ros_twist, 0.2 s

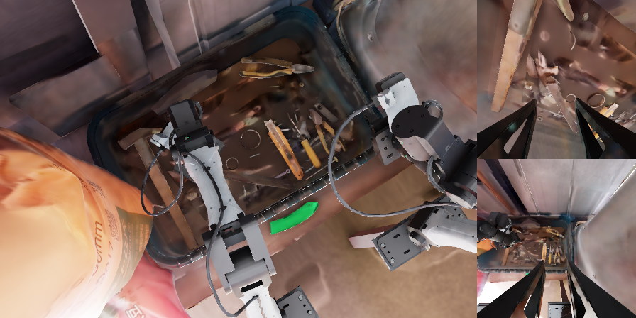R 248 -150 1171, 70 0 -71, 0 -100 0, 35. L 391 138 811, 4 1 -100, 46 -89 1, 58. Camera 164 174 2222, 13 -8 -99, -52 -85 0

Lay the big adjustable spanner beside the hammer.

right_twist: {linear: {x: 0.000, y: 0.000, z: 0.000}, angular: {x: 0.00, y: 0.00, z: 0.00}}
right_gripper: {position: 0.035}
left_twist: {linear: {x: -0.049, y: -0.064, z: -0.064}, angular: {x: -0.04, y: 0.13, z: 0.80}}
left_gripper: {position: 0.060}
